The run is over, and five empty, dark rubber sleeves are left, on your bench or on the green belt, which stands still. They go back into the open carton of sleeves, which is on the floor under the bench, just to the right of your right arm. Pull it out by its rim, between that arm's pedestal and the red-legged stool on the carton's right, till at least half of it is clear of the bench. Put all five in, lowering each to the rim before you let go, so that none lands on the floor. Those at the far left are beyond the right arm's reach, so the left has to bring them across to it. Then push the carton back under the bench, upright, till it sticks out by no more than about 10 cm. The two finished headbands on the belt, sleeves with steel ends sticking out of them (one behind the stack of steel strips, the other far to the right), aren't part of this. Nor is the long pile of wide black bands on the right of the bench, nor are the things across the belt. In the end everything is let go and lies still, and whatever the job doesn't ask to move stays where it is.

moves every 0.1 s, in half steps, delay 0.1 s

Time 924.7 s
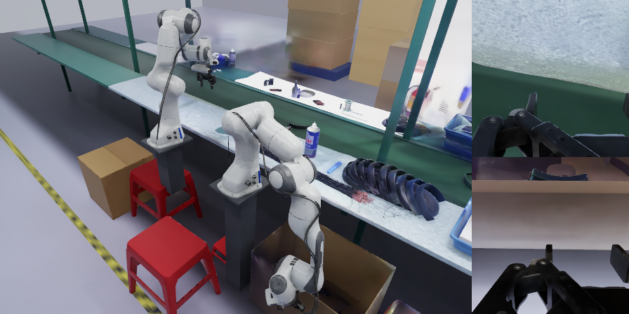C533 R573839467533588534572500431063e559677497 L452705797500600499416500554088e426575701

R520498526e507488499
R518498527e507486499
R518494530
R525490537
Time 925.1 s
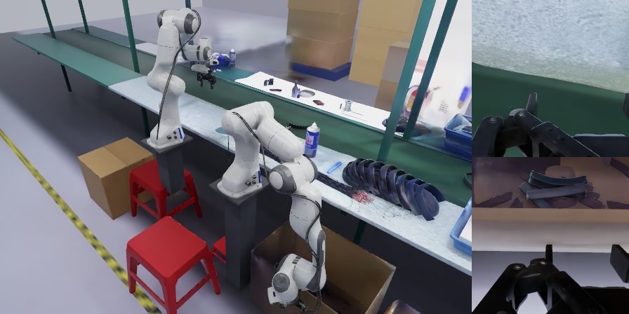C533 R575841468532589533572499431063e559677498 L452705797500600499416500554088e426575701

R532480544
R539472551506500497500
R546462558507498496500
R552454567509498494500e524444493
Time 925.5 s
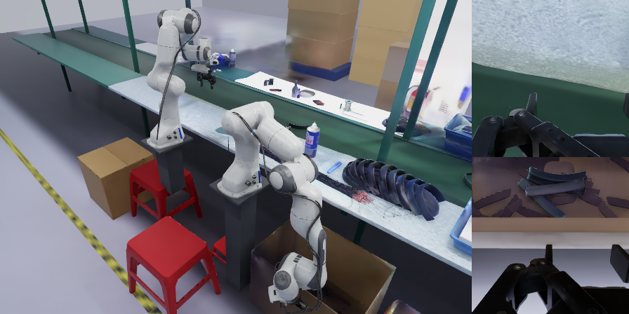C533 R575841468530590530572499430063e560676498 L452705797500600499416500554088e426575701

R559448571509498494500e525436492
R562444574510498493500
R562440574510498490500
R560438572510496490500
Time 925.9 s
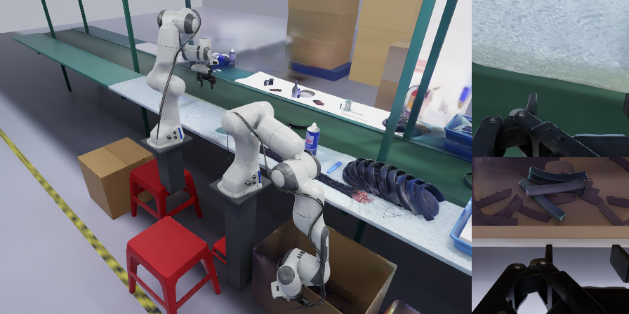C533 R578838472529591530571500430063e561673497 L452705797500600499416500554088e426575701

R556444571509496492500
R556450571509496492500
R556458571509496492500
R556462574507496493500
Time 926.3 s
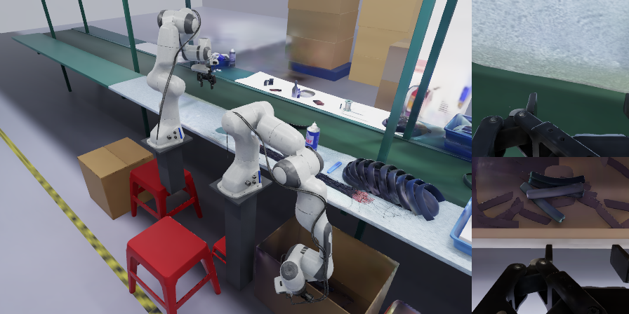C533 R582835475530590531571500430063e563668497 L452705797500600499416500554088e426575701

R556466574507496493500
R558468575507496493500
R556470577507498493500
R558470578507498493500
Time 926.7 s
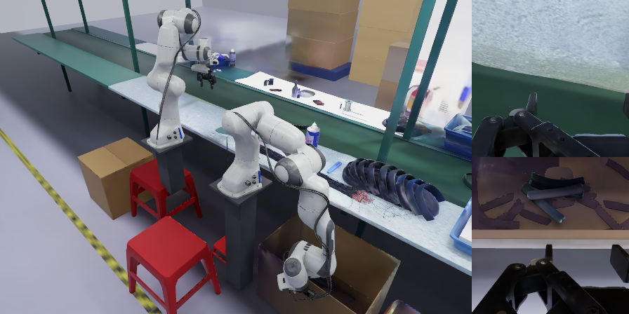C533 R585833478530590531572500430063e564666498 L452705797500600499416500554088e426575701

R558472578507498493500
R558472578507498493500
R556472577507498493500
R556472577507498493500
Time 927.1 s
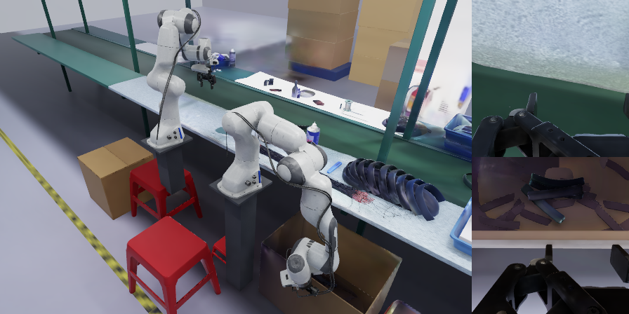C533 R588832481530590531572500430063e566665499 L452705797500600499416500554088e426575701

R556472577507498493500
R558472578509498492500
R558472578509498492500
R556472579507498493500
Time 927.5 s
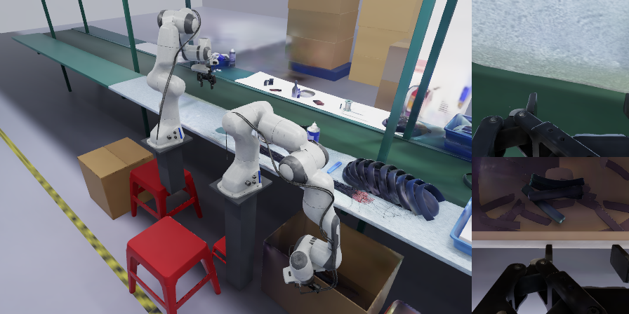C533 R592832485530590531572500430063e568664500 L452705797500600499416500554088e426575701

R556472579507498493500
R556472579507496493500
R558472578507496493500
R555472578507496493500
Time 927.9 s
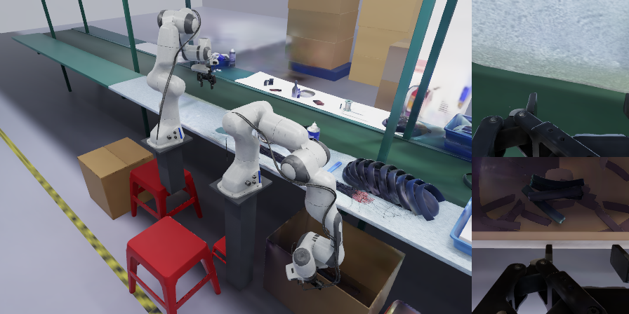C533 R595831489530590531572500430063e570663501 L452705797500600499416500554088e426575701

R555472578507498493500
R553472577507498493500
R553472577507498493500
R555472578507498493500
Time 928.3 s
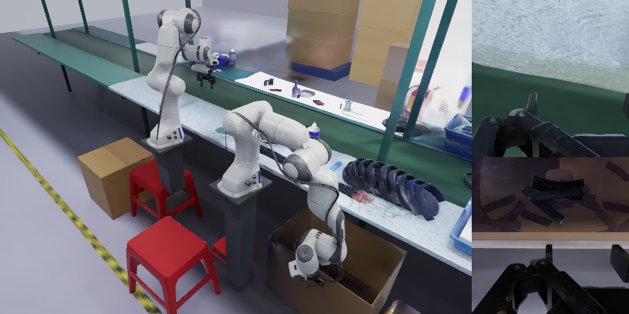C533 R599830492530590531572500430063e572663502 L452705797500600499416500554088e426575701

R555472578507498493500
R555472578507498493500
R555472578507498493500
R552472578507498493500
